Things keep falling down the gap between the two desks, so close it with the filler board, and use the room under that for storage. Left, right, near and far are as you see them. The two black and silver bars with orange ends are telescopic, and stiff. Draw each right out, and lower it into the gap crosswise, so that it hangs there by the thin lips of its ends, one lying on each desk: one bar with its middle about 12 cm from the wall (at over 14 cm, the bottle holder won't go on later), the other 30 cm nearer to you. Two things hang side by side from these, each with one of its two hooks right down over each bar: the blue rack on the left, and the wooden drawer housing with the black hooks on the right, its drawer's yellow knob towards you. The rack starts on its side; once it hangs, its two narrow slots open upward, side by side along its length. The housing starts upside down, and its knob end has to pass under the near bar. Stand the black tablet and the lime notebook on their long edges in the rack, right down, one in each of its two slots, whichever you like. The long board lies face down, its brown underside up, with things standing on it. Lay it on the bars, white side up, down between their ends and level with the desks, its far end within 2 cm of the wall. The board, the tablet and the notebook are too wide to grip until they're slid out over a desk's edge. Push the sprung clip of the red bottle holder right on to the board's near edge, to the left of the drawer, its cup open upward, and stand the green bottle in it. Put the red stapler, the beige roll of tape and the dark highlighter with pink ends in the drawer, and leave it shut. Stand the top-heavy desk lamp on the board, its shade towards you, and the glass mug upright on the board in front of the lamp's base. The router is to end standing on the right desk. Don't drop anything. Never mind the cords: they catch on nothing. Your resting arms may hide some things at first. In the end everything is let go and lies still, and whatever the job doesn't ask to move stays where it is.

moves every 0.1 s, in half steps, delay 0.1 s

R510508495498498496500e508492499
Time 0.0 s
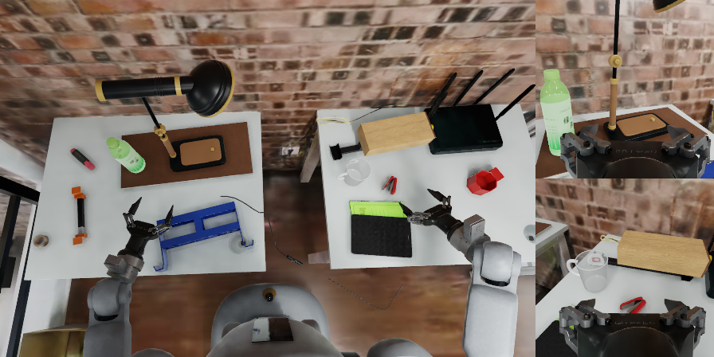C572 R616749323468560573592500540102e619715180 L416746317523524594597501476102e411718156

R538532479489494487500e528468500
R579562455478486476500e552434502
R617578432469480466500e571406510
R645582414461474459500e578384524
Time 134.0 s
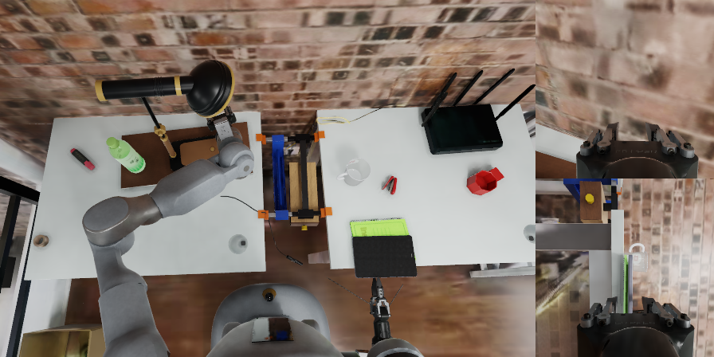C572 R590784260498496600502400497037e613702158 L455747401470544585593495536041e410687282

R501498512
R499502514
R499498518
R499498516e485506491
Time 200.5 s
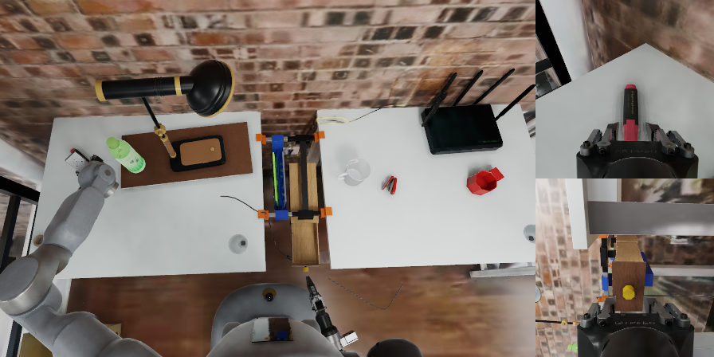C572 R539809261468500595499600500041e567726155 L334783360445571544563501578041e374685246

L490516503
L488514503
L492512501
L496506496500500502460
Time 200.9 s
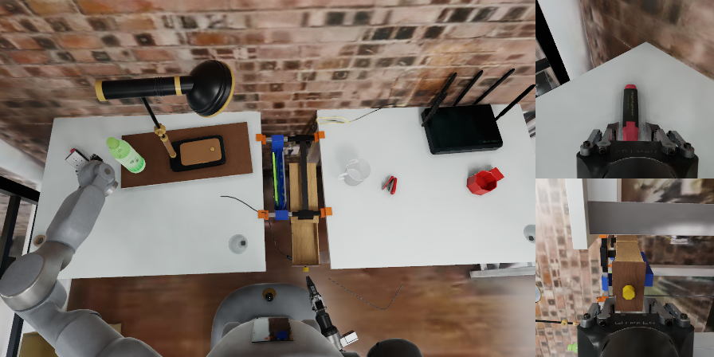C572 R539809261468500595499600500041e567726155 L332785361445571544563501578041e375686248

L500504496500502502460
L502504498500502500471
L500504496500500500476
L500504496498500500476
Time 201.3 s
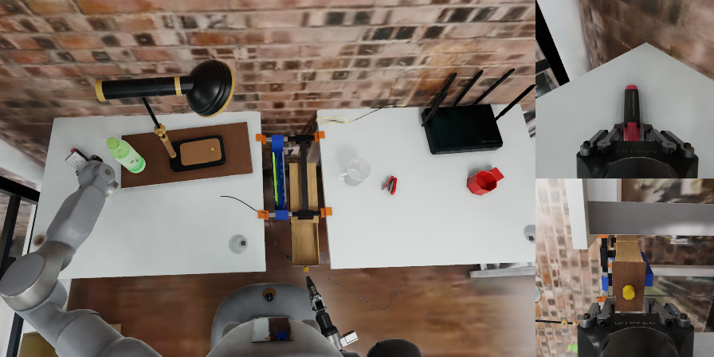C572 R539809261468500595499600500041e567726155 L332785361445570545563501578024e375686248

L500504496498500500476
L500504498
L500504498
L500504498
L502504498
L502504498
L502504498
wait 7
L502490498
L502478498
L500442502
L501408508
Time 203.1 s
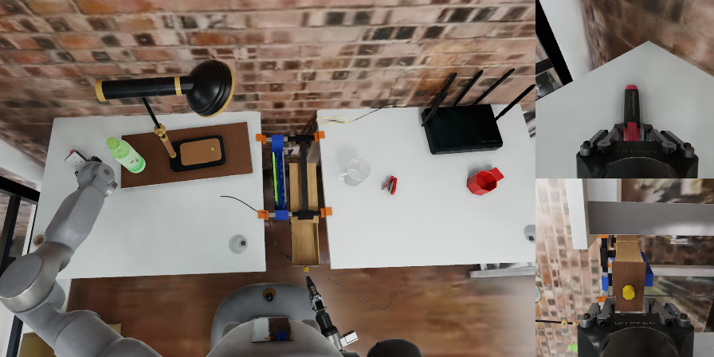C572 R539809261468500595499600500041e567726155 L332782359444571542563503578024e374684246

L501430514
L507472513
L507494507
L505494508
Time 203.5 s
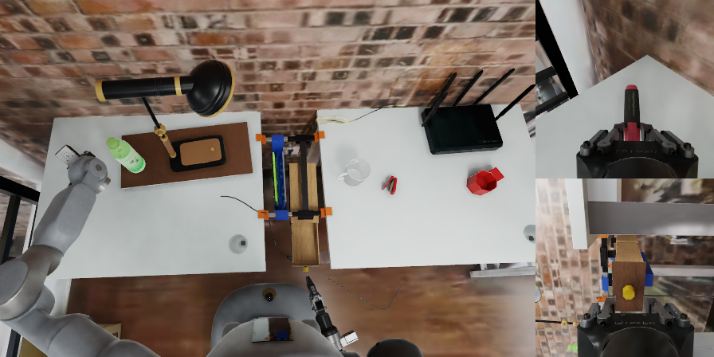C572 R539809261468500595499600500041e567726155 L332774360444571543563502578024e372681244

L502494506
L502494506
L500494506
L500494504
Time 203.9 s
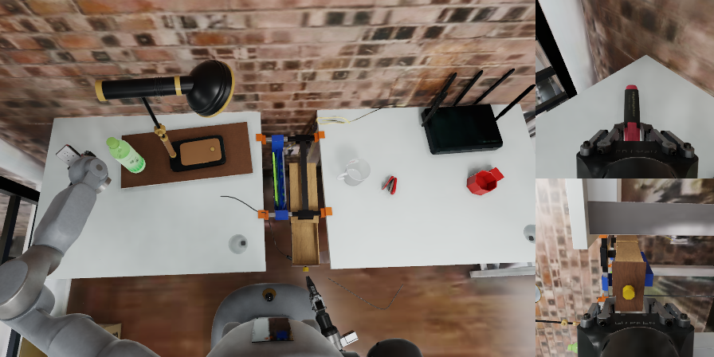C572 R539809261468500595499600500041e567726155 L332774360444571543563502578024e372681244

L500494504
L500496502
hold
hold
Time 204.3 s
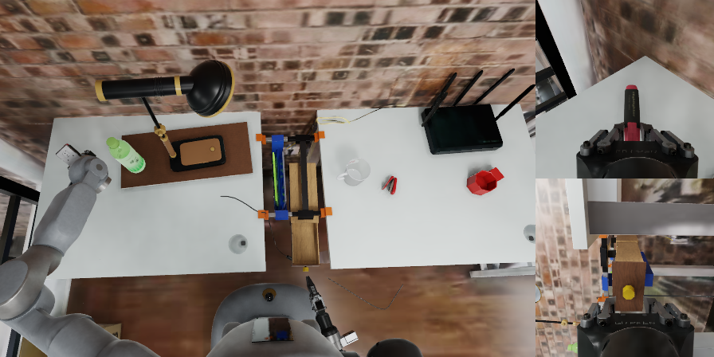C572 R539809261468500595499600500041e567726155 L332774360445571544563501578024e371680243

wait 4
L523460490503508494490
L549420482505514488490
L563400481507518485490
L579406484507520483490
L575408480505520486490
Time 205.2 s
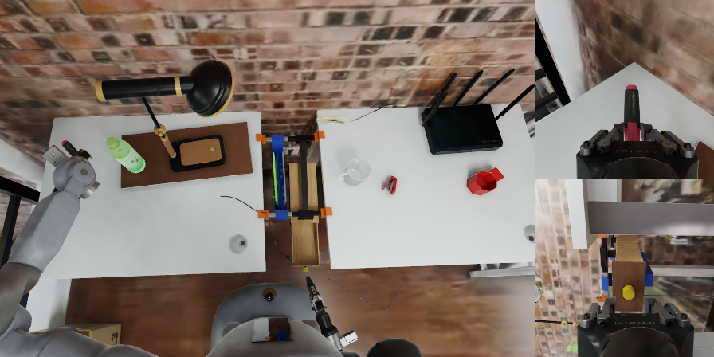C572 R539809261468500595499600500041e567726155 L340758356454573551569493572024e366672232

L571406482505520486490
L575408480505520484490
L574408476507520485490
L582418473507522483490
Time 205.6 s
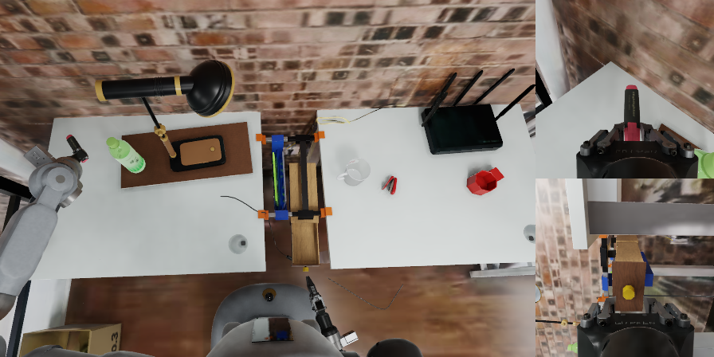C572 R539809261468500595499600500041e567726155 L353739351470575559577483562024e363665219

L592430468507522481490
L584450471507520485490
L576470472505518488490
L572482472503516488490
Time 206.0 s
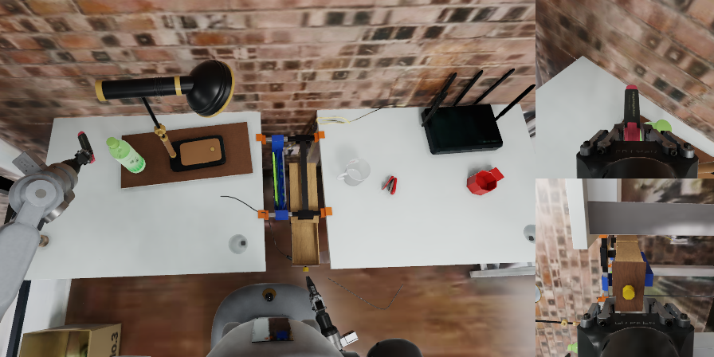C572 R539809261468500595499600500041e567726155 L370726346487575565582471549024e362660207

L545486482503510492490
L549494482503512492490
L562498475503514490490
L572502468501516488490
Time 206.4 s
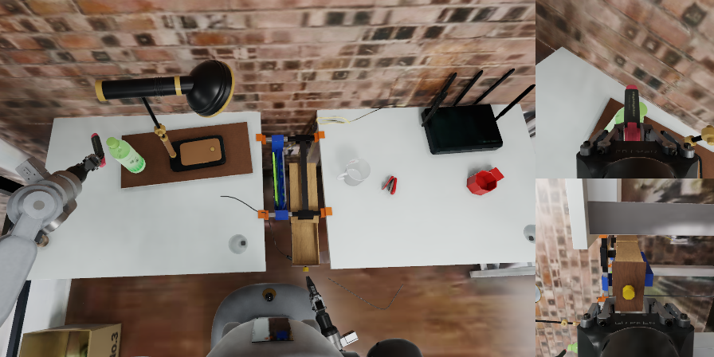C572 R539809261468500595499600500041e567726155 L380722342498573569584464541024e362658202

L548504478499510492490
L546506478501510492490
L562508473503514488490
L569510466503516488490
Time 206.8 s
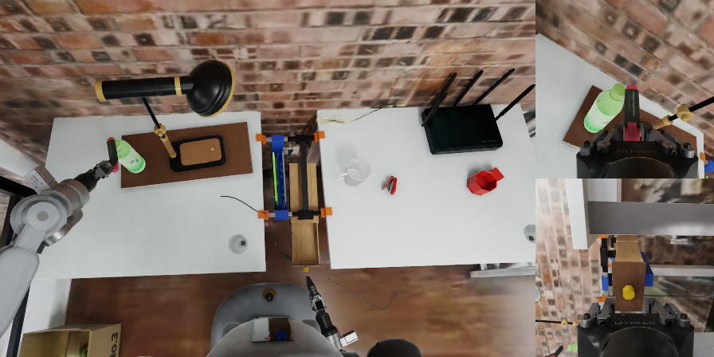C572 R539809261468500595499600500041e567726155 L394722336512570570584455531024e363656196

L546508476501510492490
L546506476499510492490
L560504473501512490490
L572508468503514488490
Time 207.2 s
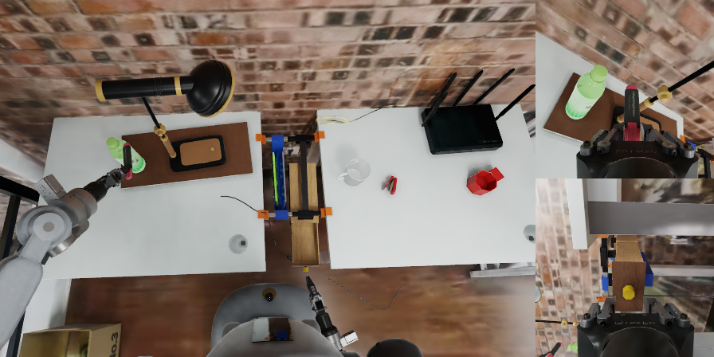C572 R539809261468500595499600500041e567726155 L403722333520568570583450524024e363655193

L548508478501510492490
L546508476501510492490
L560504473503514490490
L571508466501516488490
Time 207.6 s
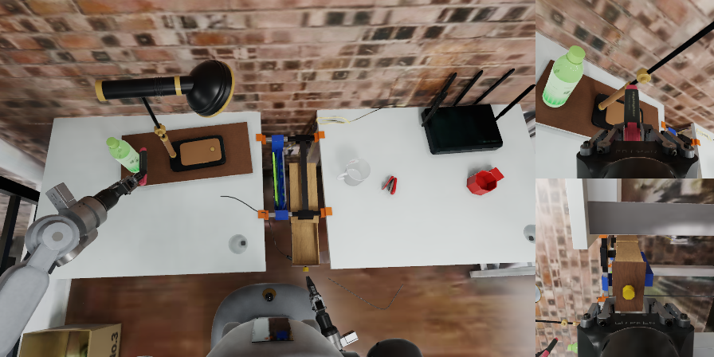C572 R539809261468500595499600500041e567726155 L414722328531564570581444515024e364653190

L546506476501510492490
L544508476501508492490
L558506473501512490490
L572506468501516488490
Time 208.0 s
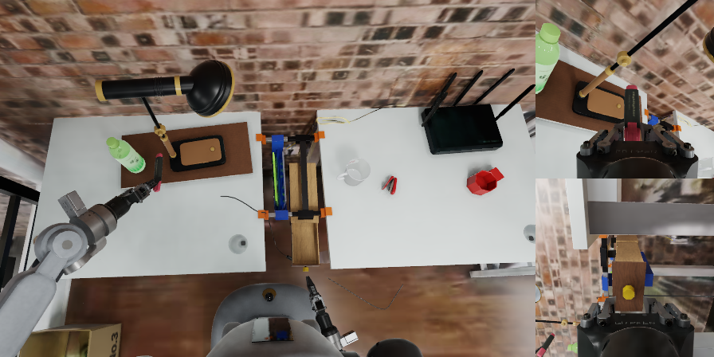C572 R539809261468500595499600500041e567726155 L425722323541560569578438507024e364653189

L546506478501510492490
L546508476501510492490
L560504471503512488490
L569506466503514486490
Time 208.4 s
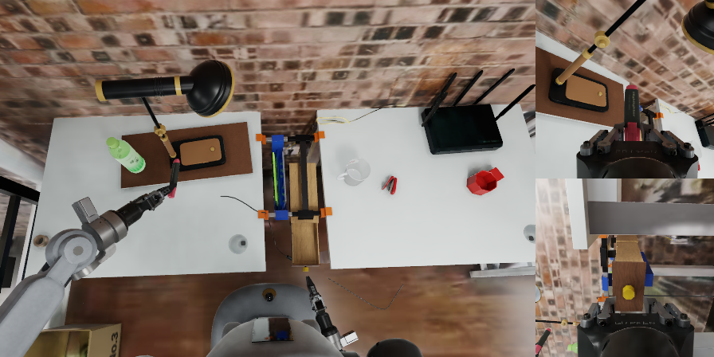C572 R539809261468500595499600500041e567726155 L437722319551555566574433499024e364652189

L546506476501510492490
L548506478499510492490
L562504473501514490490
L573506466503516488490
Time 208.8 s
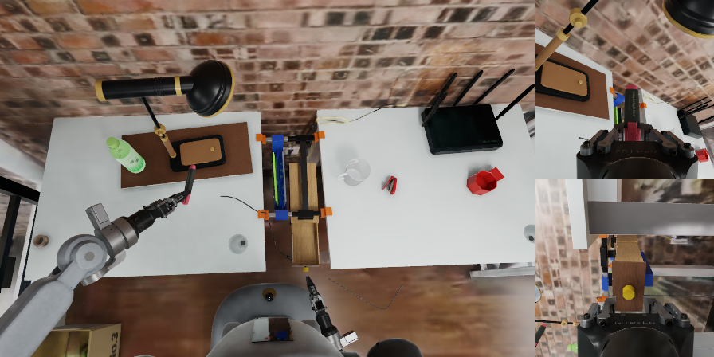C572 R539809261468500595499600500041e567726155 L448721314560549563569428492024e364652190

L546506478501510492490
L548506476501510490490
L560502473503512488490
L571506466501516488490
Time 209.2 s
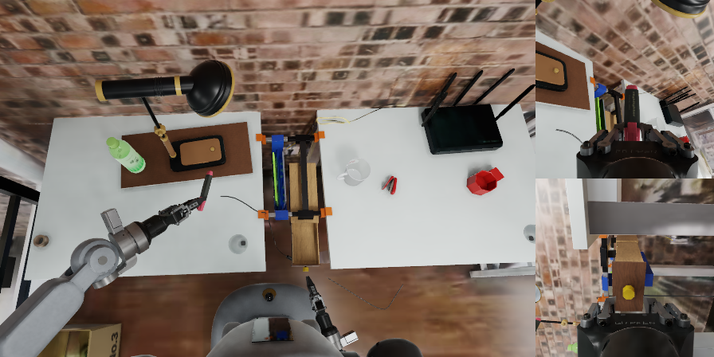C572 R539809261468500595499600500041e567726155 L459721309568543559562423484024e363653193

L548504476501510492490
L546504476501510492490
L560504471501514490490
L572504468501516486490
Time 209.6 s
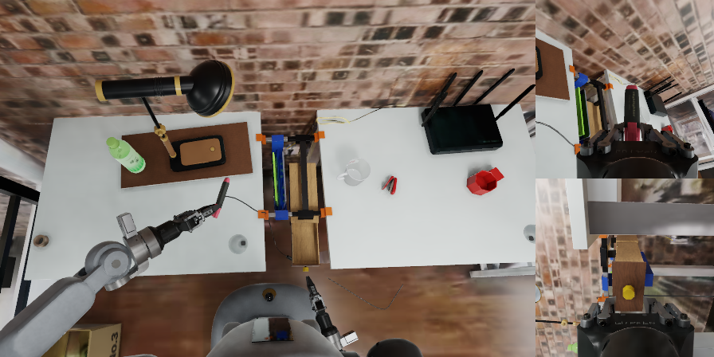C572 R539809261468500595499600500041e567726155 L470721305576537554555420477024e363655198

L546504478501510490490
L544506476501510492490
L558504471503512490490
L569504466501516488490
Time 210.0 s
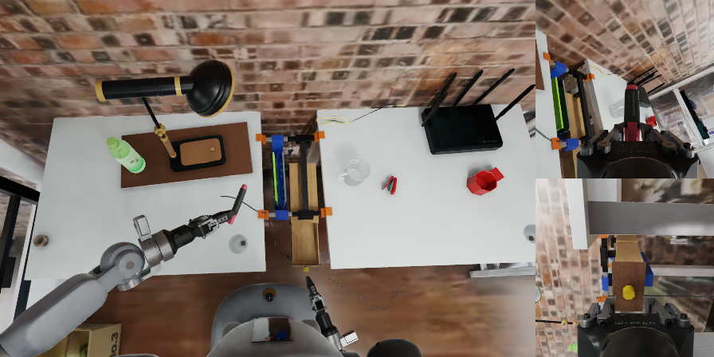C572 R539809261468500595499600500041e567726155 L481721300583529548547417470024e362658204

L546504476499510492490
L545506480501508492490
L558506473503512490490
L569508466501516488490
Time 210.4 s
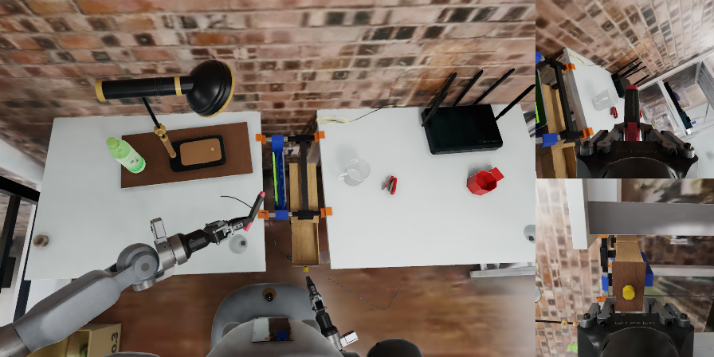C572 R539809261468500595499600500041e567726155 L493721295588522541538415464024e362663212

L543508480499510492490
L541512481501508492490
L554514476503510490490
L567516466501514490490
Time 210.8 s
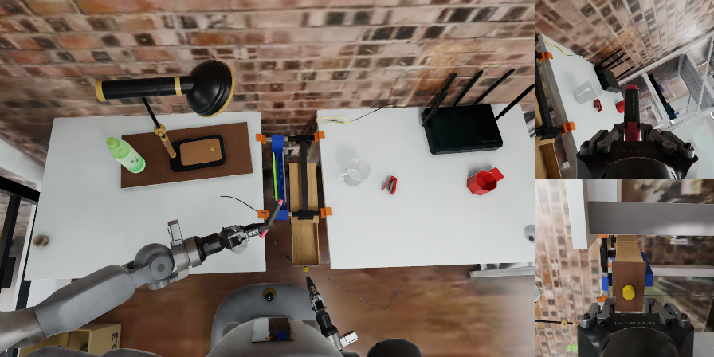C572 R539809261468500595499600500041e567726155 L504721290593515534529413459024e363669222

L541512481500510494490
L541514483502508494490
L554520478501510492490
L565522467501514490490
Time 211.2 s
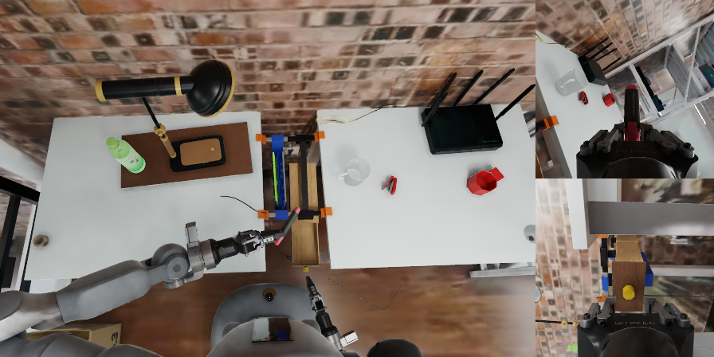C572 R539809261468500595499600500041e567726155 L516723284596508526519413455024e367677232

L541518481502508494490
L539522483500506494490
L552526478501510492490
L560528471501512492490
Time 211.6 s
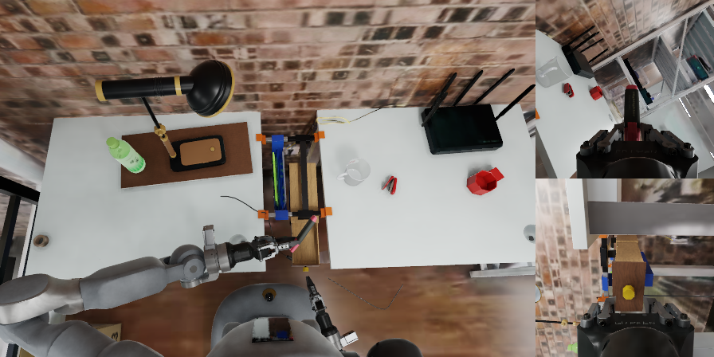C572 R539809261468500595499600500041e567726155 L525726281598502520512413453024e371685240

L539524485500506494490e528544522
L531522485500506496490e523538516
L531520487502506496490
L531516487500506496490
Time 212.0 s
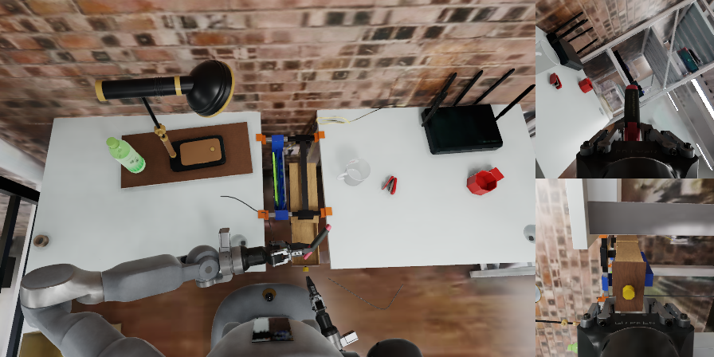C572 R539809261468500595499600500041e567726155 L534729277599497515505413451024e377693246

L525516490500504498490
L519514490
L515512491500502498490
L513512491
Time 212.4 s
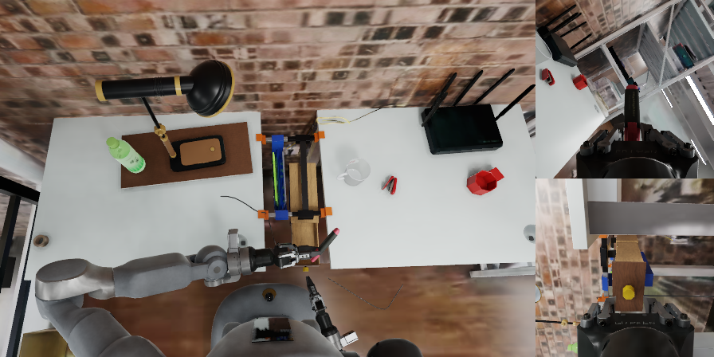C572 R539809261468500595499600500041e567726155 L539731275599495512502414450024e381698249

L513512493498502498490
L513512493500504498490
L513512493
L508510495
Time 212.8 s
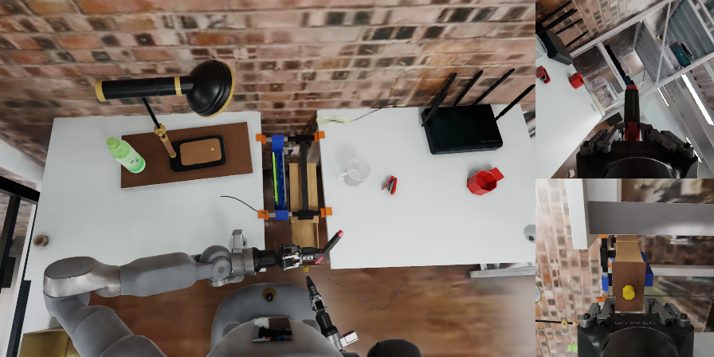C572 R539809261468500595499600500041e567726155 L541732274599493510500414449024e384700251

L504508496
L502506498
L502506496
L500506496
L502506496
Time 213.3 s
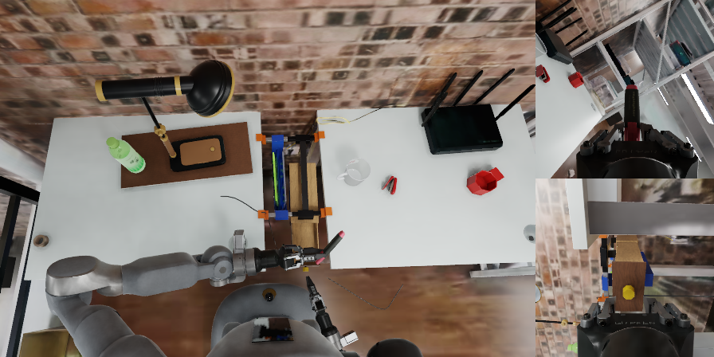C572 R539809261468500595499600500041e567726155 L542733274599494510500414449024e384701251

L502504498
L500502500
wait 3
R510458505508490497500
R519416510516480495500
